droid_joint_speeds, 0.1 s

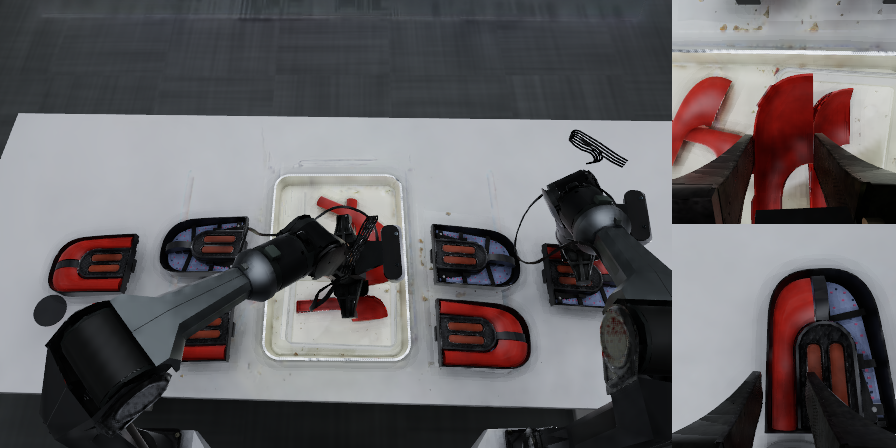R joints -5 99 -60 -31 54 110, 319 -407 98, 5 -44 -90, -99 6 -9, 31. L joints -46 104 -72 -4 41 40, 275 -30 103, 19 -29 -94, -98 -4 -19, 44. Camera 1 -2 856, 43 1 -90, 0 -100 -2

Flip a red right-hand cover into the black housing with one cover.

[0.03, -0.45, 0.17, 0.63, -0.06, -0.41, 0.68, 0.09, -0.14, 0.18, -0.32, -0.15, -0.15, 0.70]
